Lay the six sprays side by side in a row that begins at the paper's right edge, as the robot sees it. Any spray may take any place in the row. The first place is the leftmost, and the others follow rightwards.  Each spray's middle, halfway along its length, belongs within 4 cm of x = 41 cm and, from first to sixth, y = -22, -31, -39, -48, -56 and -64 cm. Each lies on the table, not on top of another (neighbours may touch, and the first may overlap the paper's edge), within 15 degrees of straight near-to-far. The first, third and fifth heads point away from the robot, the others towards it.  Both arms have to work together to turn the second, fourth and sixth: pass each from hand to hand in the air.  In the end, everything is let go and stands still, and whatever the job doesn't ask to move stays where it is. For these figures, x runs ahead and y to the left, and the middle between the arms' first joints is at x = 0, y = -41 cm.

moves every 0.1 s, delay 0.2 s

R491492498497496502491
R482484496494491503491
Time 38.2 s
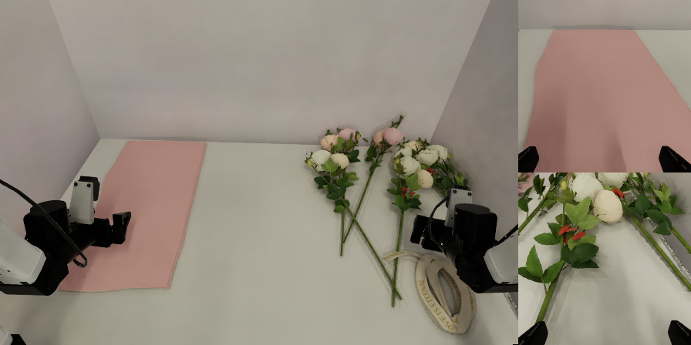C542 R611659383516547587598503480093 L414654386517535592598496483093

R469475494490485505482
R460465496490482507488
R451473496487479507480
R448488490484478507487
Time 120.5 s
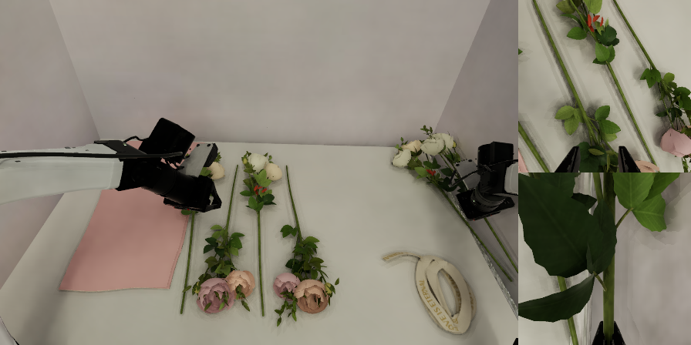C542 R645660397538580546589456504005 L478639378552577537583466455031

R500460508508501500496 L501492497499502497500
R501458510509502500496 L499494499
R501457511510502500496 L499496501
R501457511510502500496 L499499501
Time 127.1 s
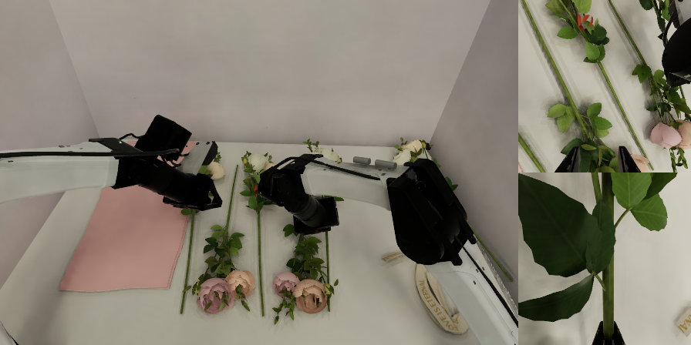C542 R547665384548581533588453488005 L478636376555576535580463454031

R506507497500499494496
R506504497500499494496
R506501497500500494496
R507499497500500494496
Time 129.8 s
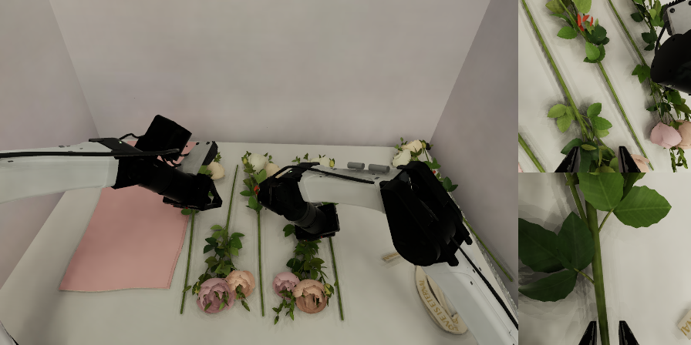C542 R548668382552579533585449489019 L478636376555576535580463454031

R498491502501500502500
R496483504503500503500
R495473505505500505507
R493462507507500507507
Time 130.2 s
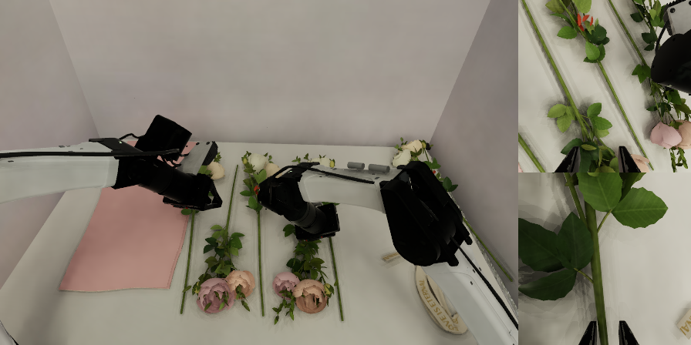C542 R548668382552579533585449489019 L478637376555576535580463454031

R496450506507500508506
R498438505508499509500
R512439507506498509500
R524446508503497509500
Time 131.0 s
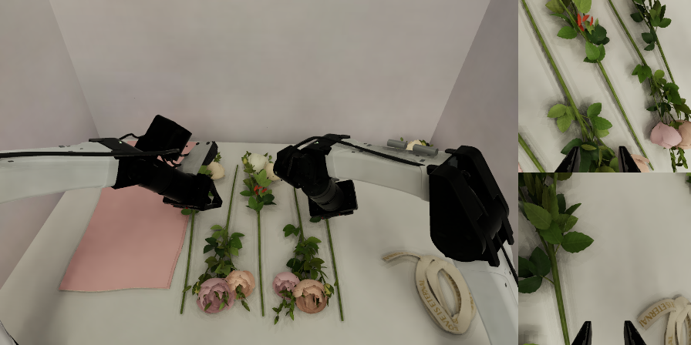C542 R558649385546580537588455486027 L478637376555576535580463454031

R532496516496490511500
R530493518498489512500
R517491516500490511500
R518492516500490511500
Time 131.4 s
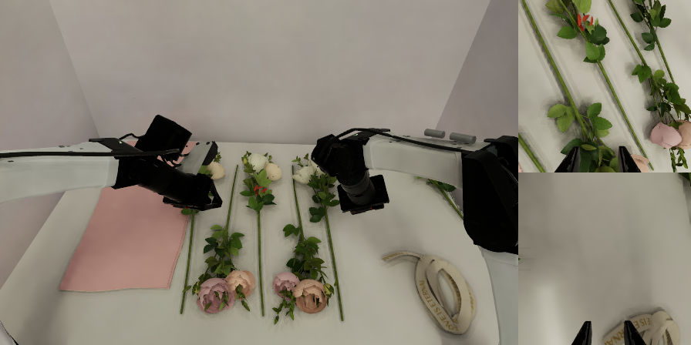C542 R574651388543585531590457492027 L478637376555576535580463454031

R519493516499490510500
R527494516498490511500
R520492513500491509500
R523491514500491510500
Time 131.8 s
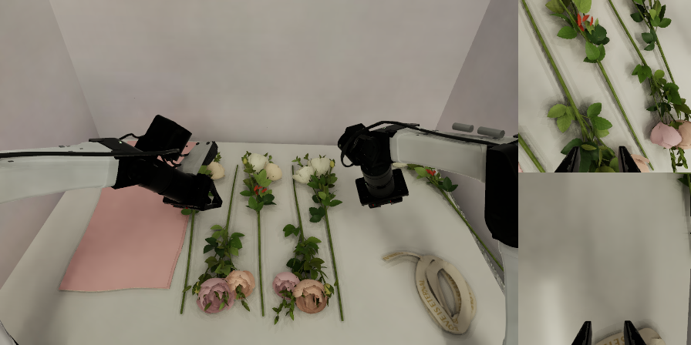C542 R583651392538588530592462497027 L478637376555576535580463454031

R522491515500490510500
R526491517500489511500
R519491515501490510500
R522490517502491509500
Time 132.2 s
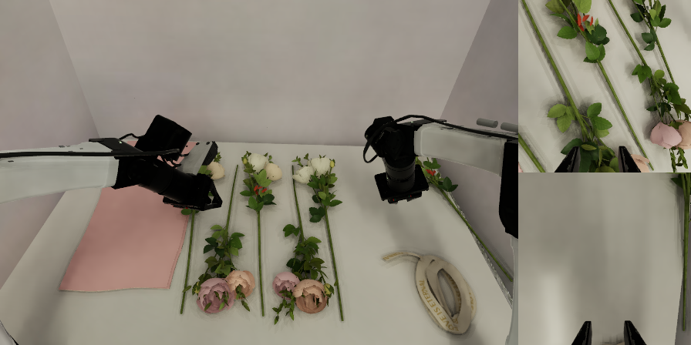C542 R594652395533591526594466501027 L478637376555576535580463454031

R521488519502489510500
R525488522502488510500
R517487522503490509500
R522489523503491509500
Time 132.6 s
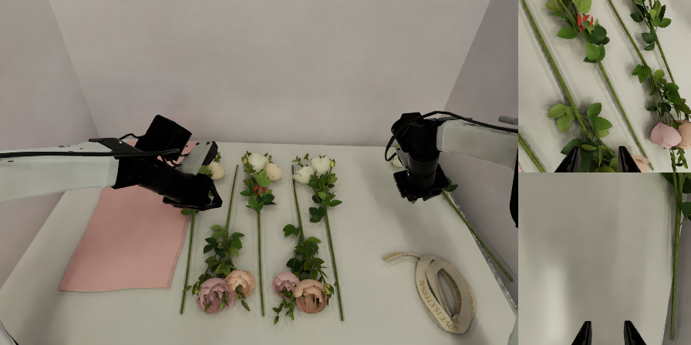C542 R605652396527593523595471506027 L478637376555576535580463454031

R522495522501489509500
R527501522498488510500
R519504517498490508500
R522510515497490508500
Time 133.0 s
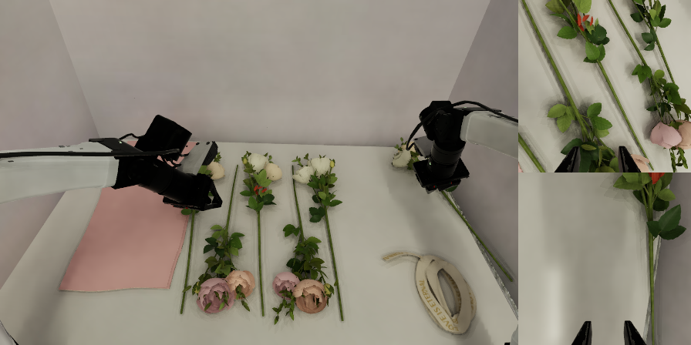C542 R615648402522594525596475508027 L478637376555576535580463454031

R517513513497489508500
R516513516498489509500
R514513516499490509500
R514512513500491508500
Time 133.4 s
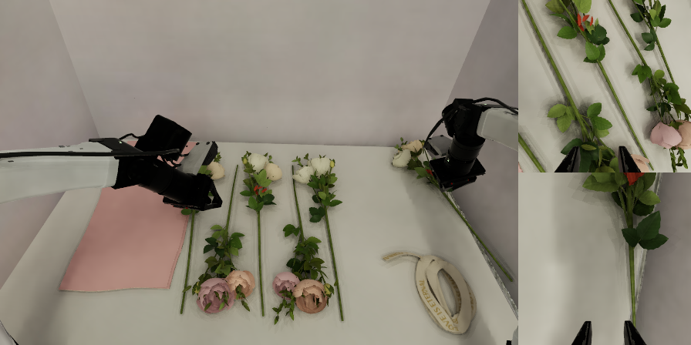C542 R625651405518596521597479513027 L478637376555576535580463454031

R509510512500492507500
R503509512501492507500
R501508513502492506500
R500507511502493506500
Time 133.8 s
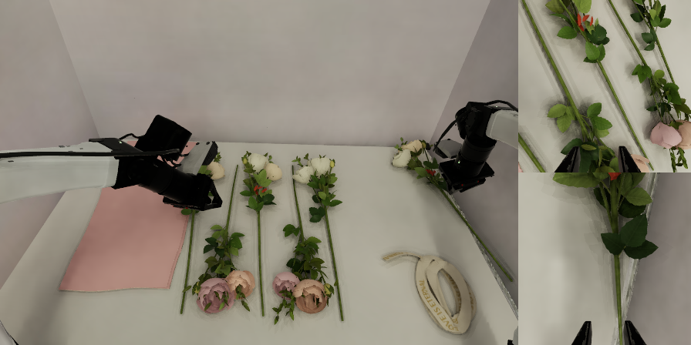C542 R632655406515597518597482516027 L478637376555576535580463454031

R501506511502494506500
R502505512503494506500
R502505512503495506500
R501505510502495506500
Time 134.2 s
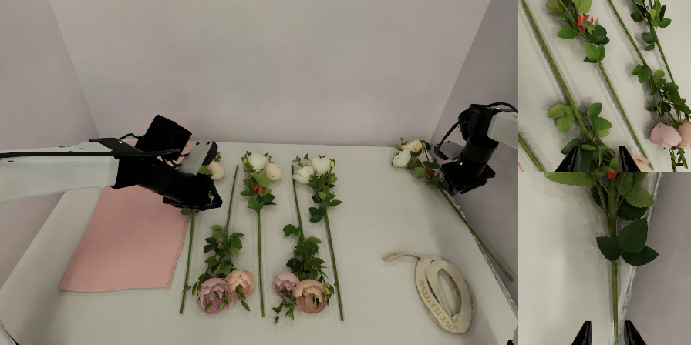C542 R633657407513598517597484518027 L478637376555576535580463454031

R498503510503495505500
R495502510503495505500
R494501509503496505500
R494501509503496505500
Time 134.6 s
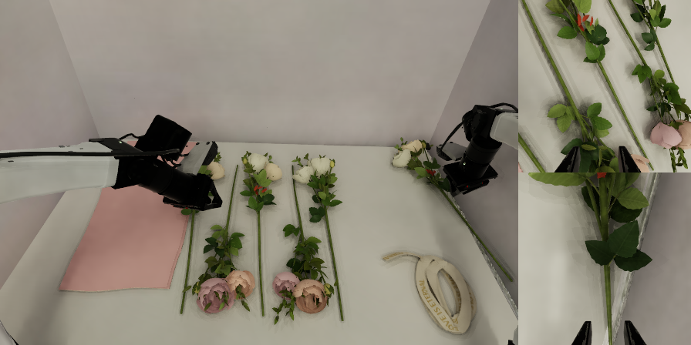C542 R635658407512598517597485519027 L478637376555576535580463454031

R494501509503496505500
R495501508503496504500
R497501506503497503500
R499500505503499502500
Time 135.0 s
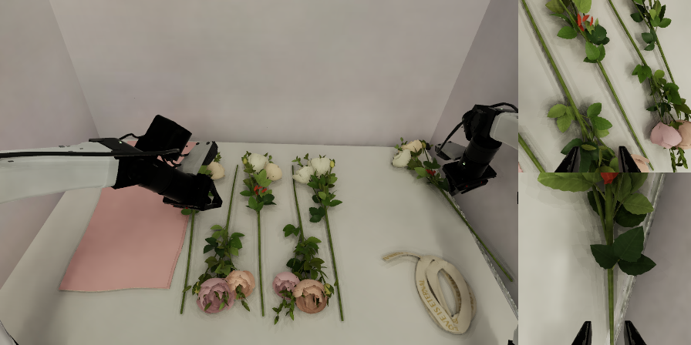C542 R634658408509598517597487521027 L478637376555576535580463454031

R500499504
R501500502
hold
hold
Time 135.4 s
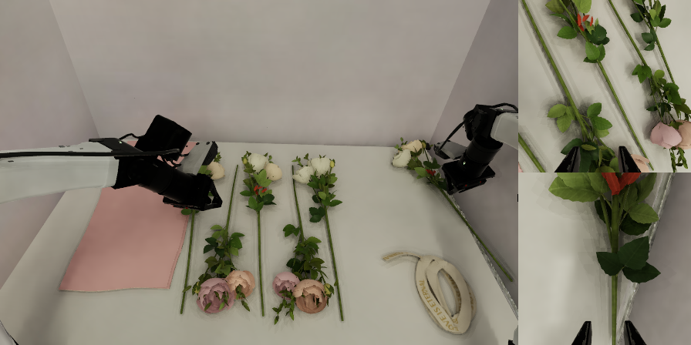C542 R633658409507598520597489522027 L478637376555576535580463454031

hold
R500501497
R500501497
R500501497
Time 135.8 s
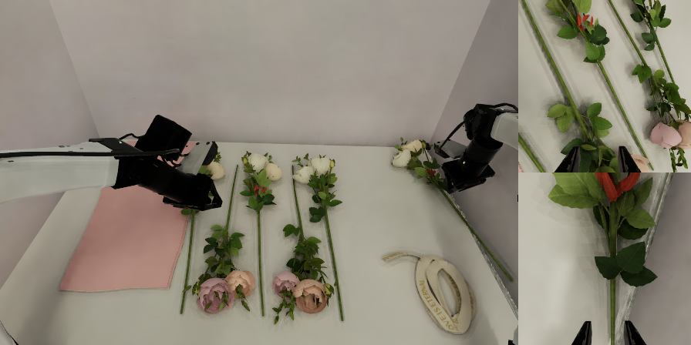C542 R634658410507598521597489522027 L478637376555576535580463454031

R500501497
R500500497
R500500498
R500498499
R500497500
R500497500
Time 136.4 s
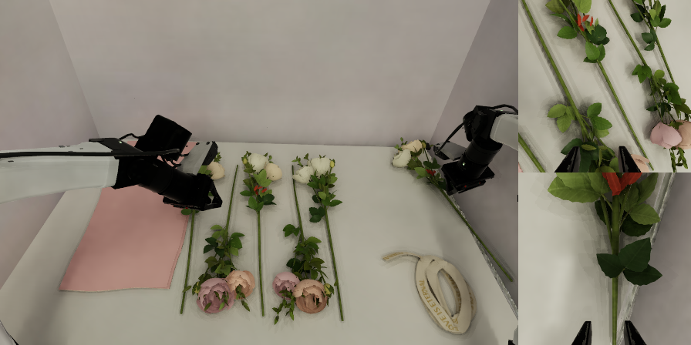C542 R633659409507598520597489522027 L478637376555576535580463454031

R504506501
R508515502500500499500
R510524503
R511531505
R509533506
R506532506
R503527504
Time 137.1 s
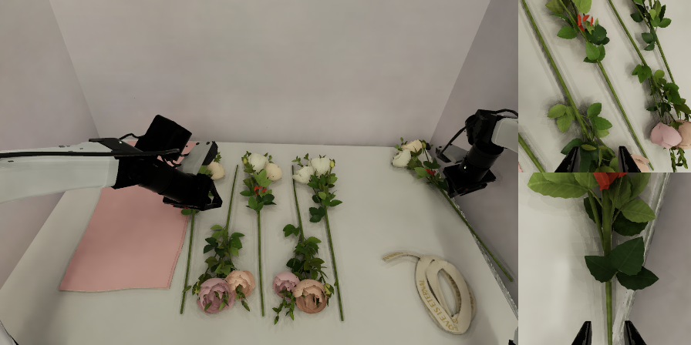C542 R636664410507598521597488521027 L478637376555576535580463454031

R502520504
R502516503
R502515503
R501515501
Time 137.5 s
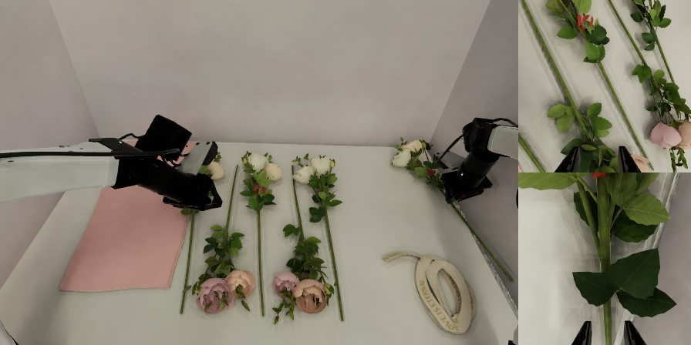C542 R637668410507598521597488521027 L478637376555576535580463454031

R501514500
R501513499
R501513499
R501513499
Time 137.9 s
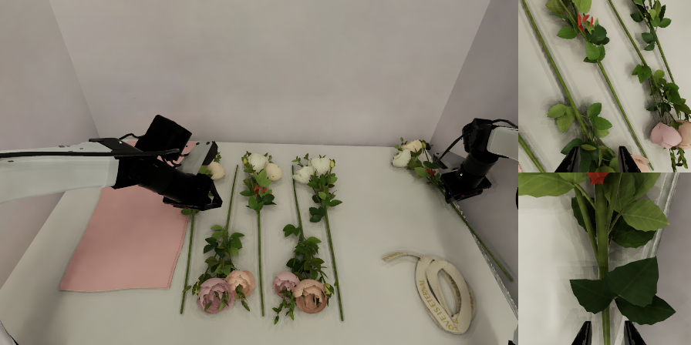C542 R637669411507597521597488521027 L478637376555576535580463454031

R501512499
R500508499499499500473
R500502500500499500473
R501500500500499500485
hold
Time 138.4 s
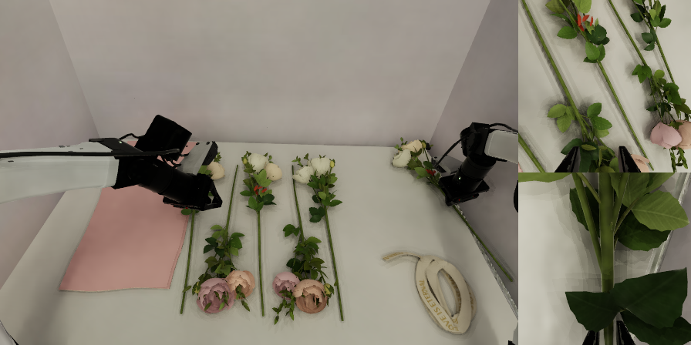C542 R637672411507598520597488522004 L478637376555576535580463454031

hold
hold
R499486500503500501497
R498473500507500501497
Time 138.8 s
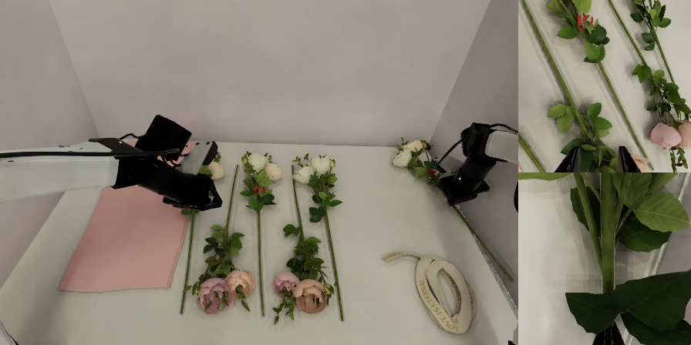C542 R637672411507598520597488523004 L478637376555576535580463454031

R497453500509500502497
R496432500512501502497
R495417505513500502497
R495426506513500502497
R494427506511500502497
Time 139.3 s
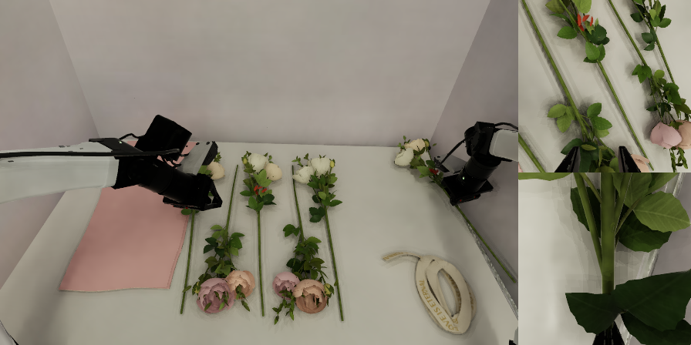C542 R637665409506597523597489522004 L478637376555576535580463454031

R495445506509500502497
R496456505507501501497
R497463504507501501497
R498465504507501500497
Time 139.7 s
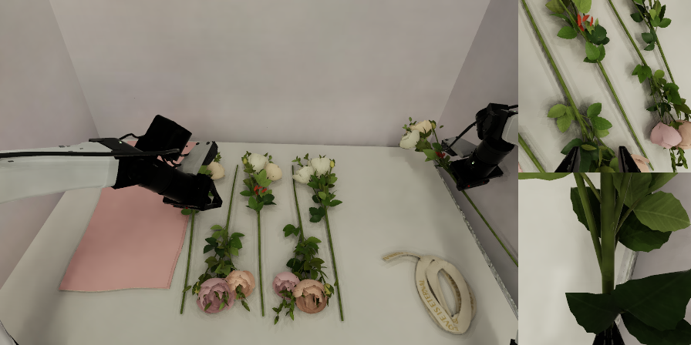C542 R636655410505596527597489522004 L478637376555576535580463454031

R498465506508501500497
R498465506508501500497
R498466507508501500497
R499472507507501500497
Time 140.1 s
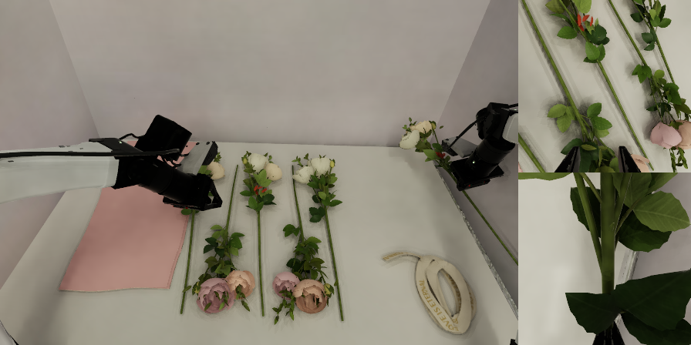C542 R636654409505596527597489522004 L478637376555576535580463454031

R499484505504501500497
hold
R499509498
R499511498
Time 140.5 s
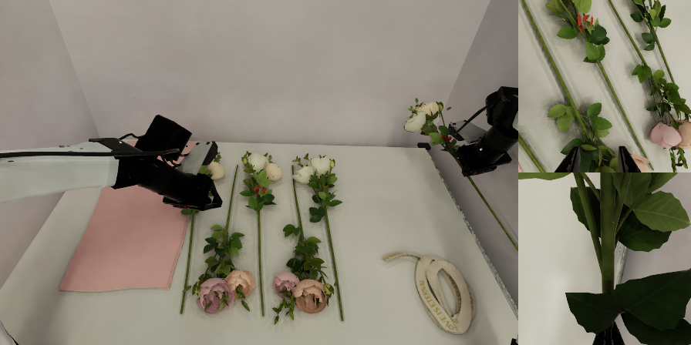C542 R636644412506594535597487521004 L478637376555576535580463454031

R499510499
R499510499
R499510499
R500510499
R500509499
R500509499
R500509499
R500508499
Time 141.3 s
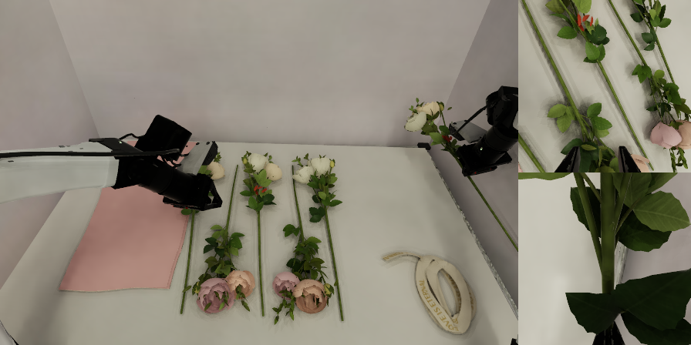C542 R636645411505594534597487520004 L478637376555576535580463454031

R500505499
R500502499
hold
hold
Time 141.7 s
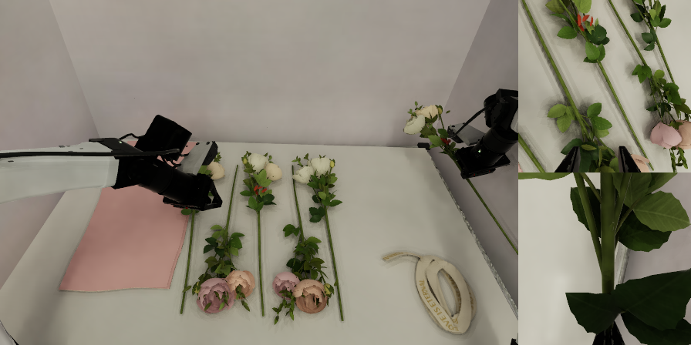C542 R636646411505594533597488520004 L478637376555576535580463454031

R488494494500504502496 L507495497504501503500
R476486490501509503496 L514489494508502506500
R477484490501510503496 L512489495509502506500
R470470490503512503496 L517484493511503508500
R468456490506514503496 L515482493513503510500
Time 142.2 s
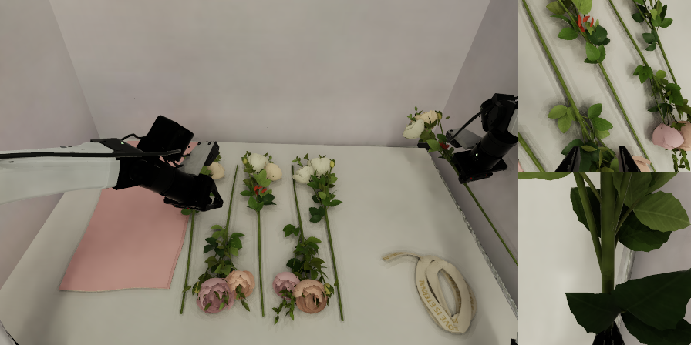C542 R632651408503596528598492516004 L481636375554576537581466451031

R467450486506517503496 L516478494515502512500
R463451482505519504496 L518477492516503512500
R462455481504520504496 L516478491516503513500
R463462478503521504496 L514481492516502514500
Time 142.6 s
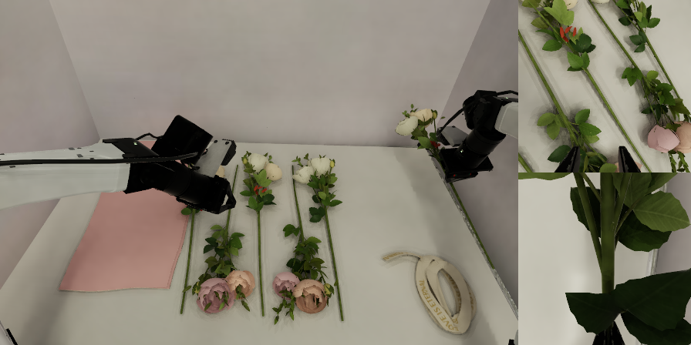C542 R621643407502595530600496505004 L488631372551575543580478444031

R464468476502521504496 L513481493516502515500
R464471475502522504496 L514482493517502515500
R464472476502522504496 L513485493516502516500
R464473477503522504496 L513490493516502517500
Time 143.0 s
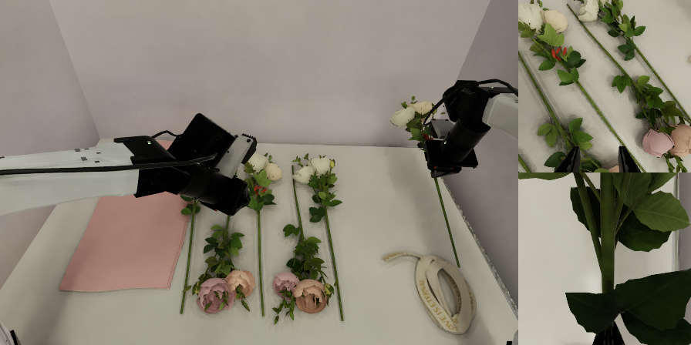C542 R607638402502596529599501489004 L496624369546572551579493439031

R464475477503522504496 L513491493516501517500
R464477476503522504496 L514491493517501516500
R465477477503522503496 L515492492517501516500
R465477477504522503496 L515493492517501516500
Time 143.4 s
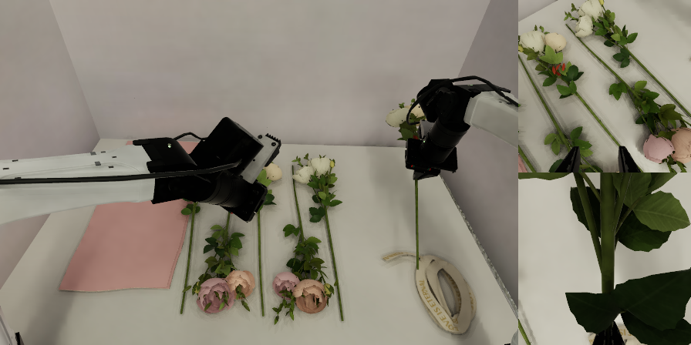C542 R593635397502596528596506472004 L503620366541570559576511435031

R466477477504522503496 L516493493517501516500
R466477477504523503496 L516494493518501516500
R467477478504523504496 L516494493518501516500
R468477478504523504496 L516493492518501515500
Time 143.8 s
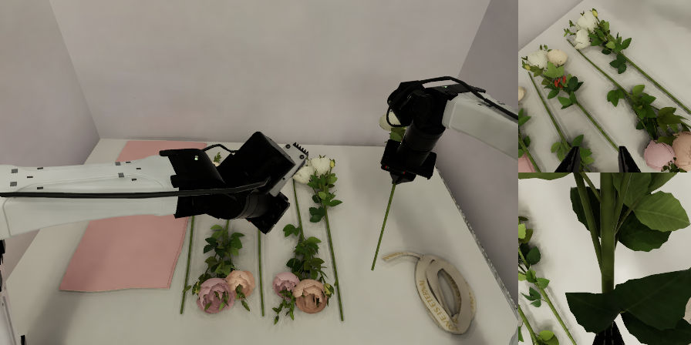C542 R578634391502596527590510457004 L510619362536565567571528435031

R468475480505523504496 L517493492518501515500
R467473482505523504496 L517493492519501515500
R468471484506522504496 L516494493518501515500
R480474491506518502496 L508495496515500512500
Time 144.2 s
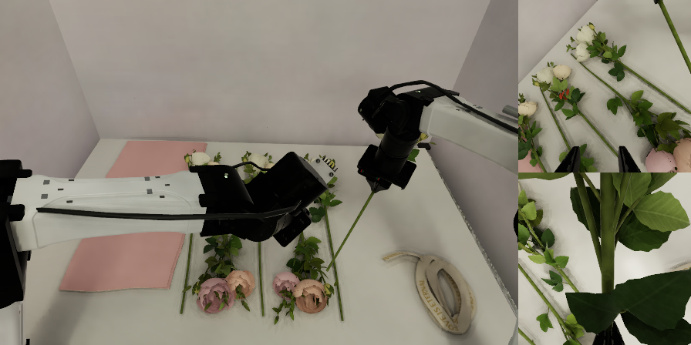C542 R565633384503597525580513442004 L518618358533559574564544437031

R485480492504517501496 L506498498515500512500
R489485493503515500496 L505500499515499511500
R488486494503514499496 L508502498515500510500
R488490494503512499496 L510503496514500509500
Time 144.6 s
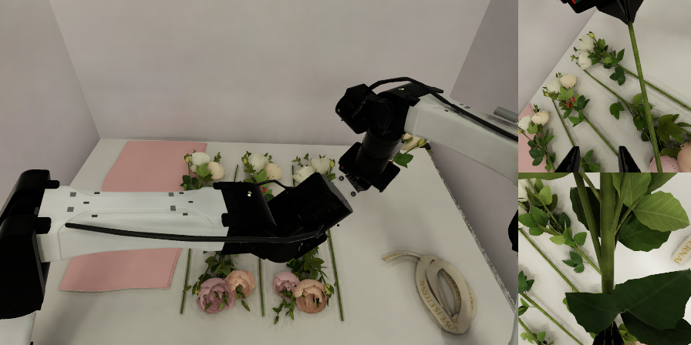C542 R556628381501596528570519432004 L522619356529554579557557441031

R492492495502509498496 L507499497512500506500
R500493498502506497496 L505498499511499505500
R506491502502505496496 L503498501510499504500
R508491504503503496497 L502503500510499505500
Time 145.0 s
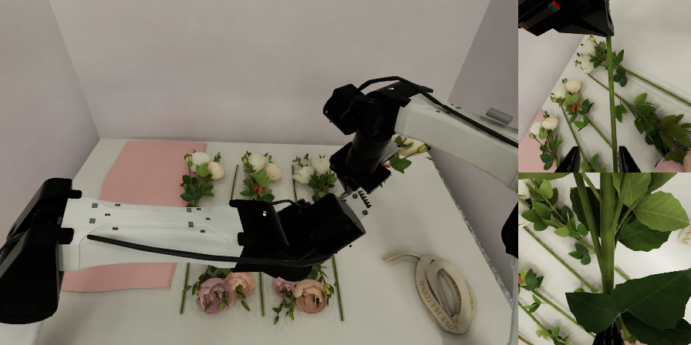C542 R550628378501596528565520426004 L525621355528549583551565444031

R507491504503502496497 L502507498509499506500
R507492503503502496497 L502509497509499506500
R506493503502501497497 L501512496509499507500
R505495502502501498497 L499511497508499507500
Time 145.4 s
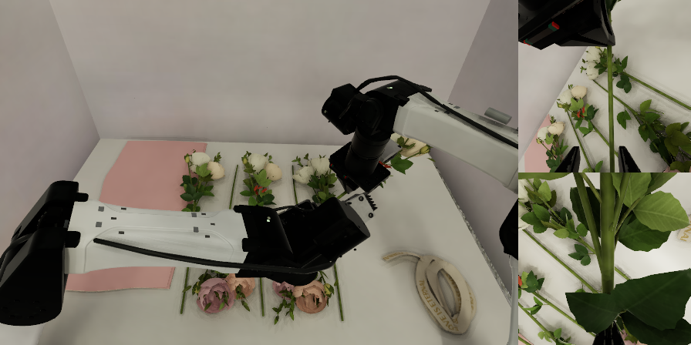C542 R551627379503596528563520425004 L528621355529544585550569447031

R503498500 L497509498506498506500
L496505499505498504500
L495504499504498504500
L495503499504498503500
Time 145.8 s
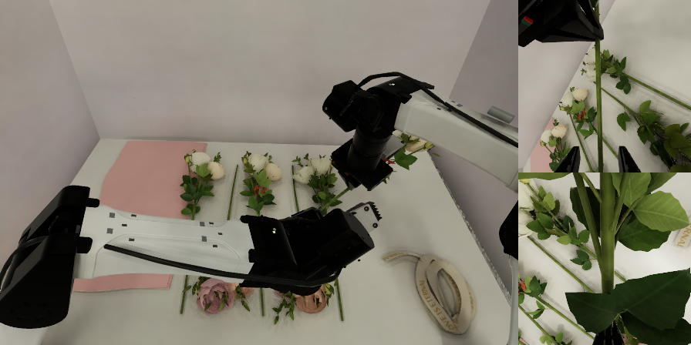C542 R552626379505595530563520425004 L529623354528543586547572449031

L494504499504498504500
L495504499503498503500
L497503499502499502500
hold
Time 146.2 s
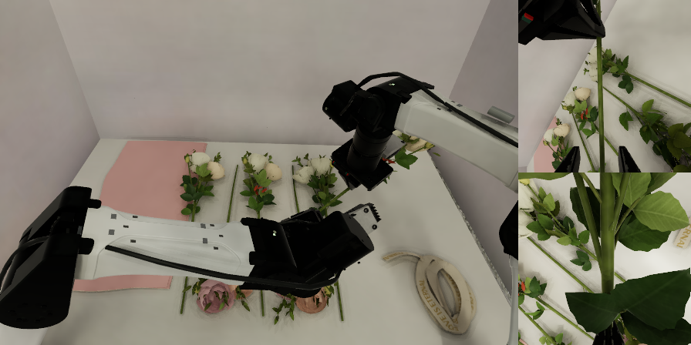C542 R552626379505595530563520425004 L528623354526541587546574451031

hold
hold
hold
hold
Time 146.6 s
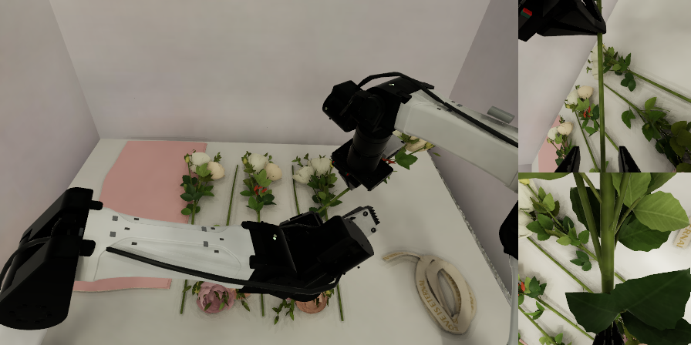C542 R552626379506595530563520425004 L527623354526540588546575453031

hold
R499498500
R499498501
R499498501 L501507507501500499500
R499498501 L502513514501500497500
R499498501 L501518521502500496500
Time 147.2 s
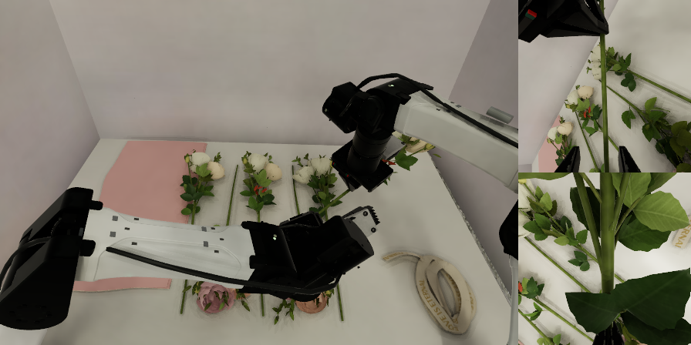C542 R553626379506595529563519425004 L527623354526540588546575453031

R499498501 L502518526502500496500
R499498500 L501513527501500495500
R499498500 L501507525500500495500
R499498500 L502503517499501495500
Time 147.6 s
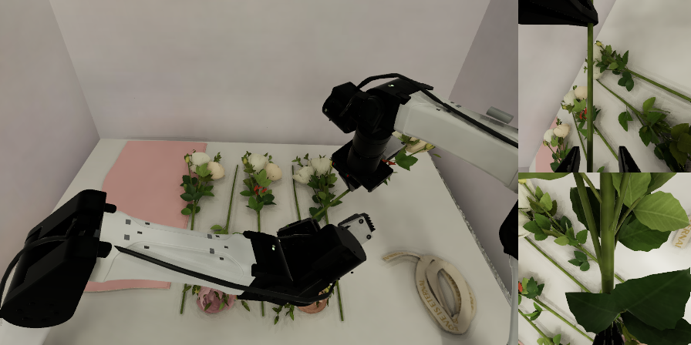C542 R553626379506595530563519425004 L527630358525538589546576455031

L502502512499502496500
L502503508499502497500
L500504508
L501502507
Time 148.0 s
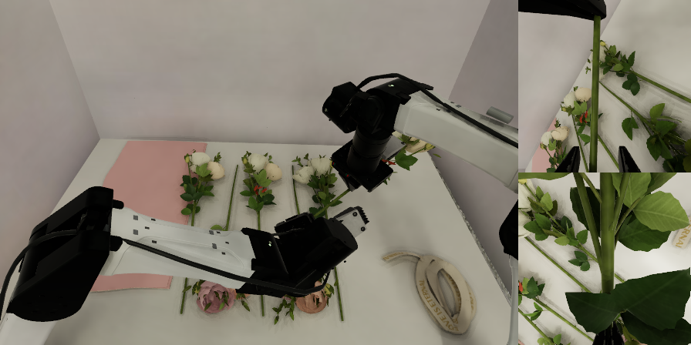C542 R552626379506595530563519425004 L527631362526536589549575455031

L501500507
L501500507
L501501506
L500501506498501499468
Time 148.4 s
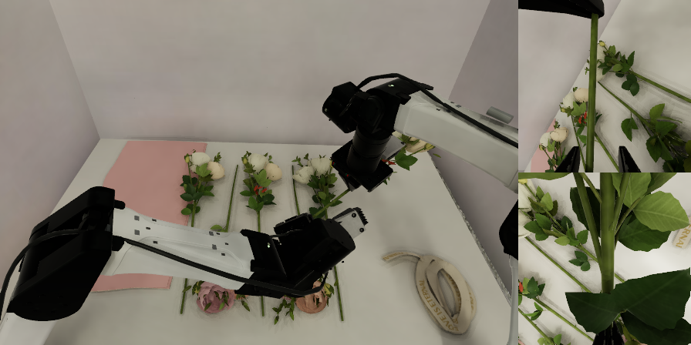C542 R552626379506595530563520425004 L527632362527536590549575456031

L500501505498501499468
L500500504499500500482
L501501500498501500495
L501501500499501500495
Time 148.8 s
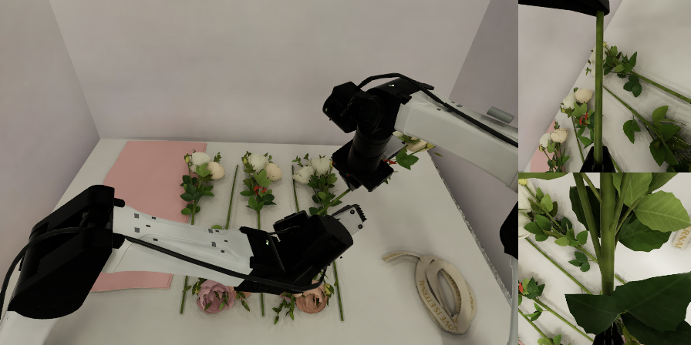C542 R553626379506595530563519425004 L527632363527536590549575456005

L501501500499501500495
R498499500500500500521
R498499500500500500521
R498499500500500500518
L499498499
